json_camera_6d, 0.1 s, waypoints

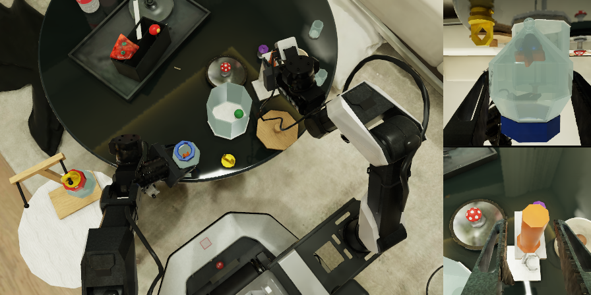R 132 -225 917, -31 -70 65, 94 -33 10, 38. L -95 21 930, 65 -31 69, -61 -76 23, 66. Camera 992, 0 -29 -96
{"right": {"position": [0.132, -0.225, 0.917], "rotation": [-0.145, -0.639, -0.756, 0.939, -0.330, 0.099], "gripper": 0.038}, "left": {"position": [-0.095, 0.021, 0.930], "rotation": [-0.454, 0.571, 0.684, -0.607, -0.760, 0.232], "gripper": 0.066}}

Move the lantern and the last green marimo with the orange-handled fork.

{"right": {"position": [0.131, -0.228, 0.919], "rotation": [-0.147, -0.636, -0.758, 0.935, -0.339, 0.102], "gripper": 0.003}, "left": {"position": [-0.095, 0.021, 0.929], "rotation": [-0.454, 0.571, 0.684, -0.607, -0.760, 0.231], "gripper": 0.052}}
